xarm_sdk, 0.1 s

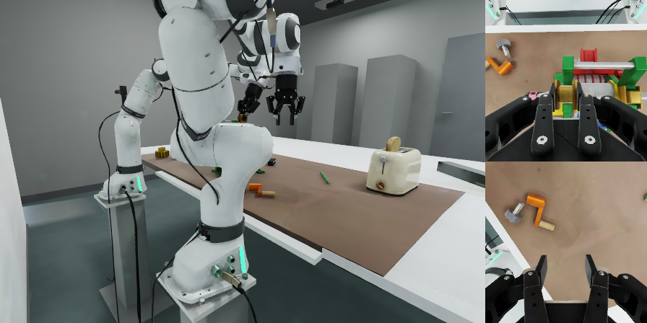R 343 -315 272, 0 -1 -100, 90 -43 0, 51. L 397 -8 277, -50 1 -87, 2 100 0, 28. Camera -346 -914 327, 62 75 -22, 77 -64 0
right.set_servo_cartesian([343.4, -315.4, 271.7, 179.9, 0.7, 64.7])
right.set_gripper_position(495)
left.set_servo_cartesian([397.5, -7.5, 277.1, 179.8, -29.7, 178.9])
left.set_gripper_position(272)

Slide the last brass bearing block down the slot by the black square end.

left.set_servo_cartesian([398.5, -5.8, 276.5, 179.6, -29.4, 178.9])
left.set_gripper_position(1)
